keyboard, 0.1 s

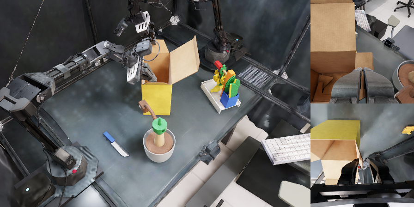R -8 666 902, 37 93 -5, 2 5 100, 26. L -7 665 660, 76 65 -2, -3 1 -100, 0. Camera 918, 0 78 63, 100 0 0

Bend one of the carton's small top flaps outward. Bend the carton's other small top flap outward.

R> x1 L> w1
